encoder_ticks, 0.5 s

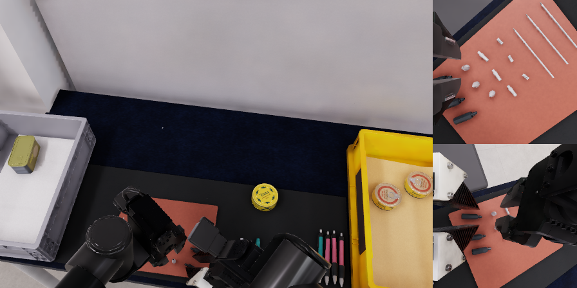R joints -33 -18 63 -86 -17 52 22, 428 78 55, 18 48 -86, 94 -35 0, 28. L joints -22 13 -28 -70 106 18 78, 441 140 54, 5 -3 -100, 78 -62 6, 27. Camera 167 -16 1001, 54 9 -83, 16 -99 0
1675,1843,2766,1075,1853,2636,2296,28,1801,2193,1726,1255,3257,2250,2930,27

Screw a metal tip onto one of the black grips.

1673,1848,2768,1087,1854,2631,2300,19,1797,2193,1715,1265,3259,2243,2925,17
